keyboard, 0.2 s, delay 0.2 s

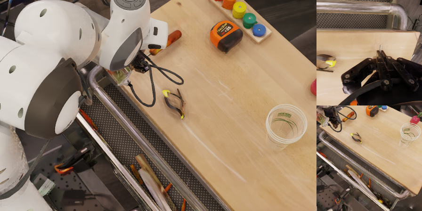R -68 1195 691, -3 100 9, -63 -9 77, 5. Camera 1231, 0 90 43, 100 0 0

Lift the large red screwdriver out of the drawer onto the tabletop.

> x4
